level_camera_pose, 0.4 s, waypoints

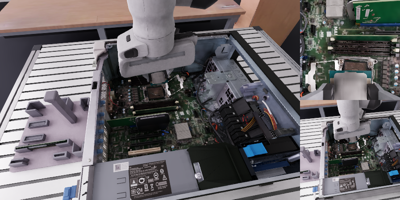R 24 317 313, 10 99 5, -98 11 -16, 39. Camera 434, 0 82 58, 100 0 0
R506579328510599505402511484039

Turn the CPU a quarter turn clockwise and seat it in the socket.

R505589330509599506401510486036
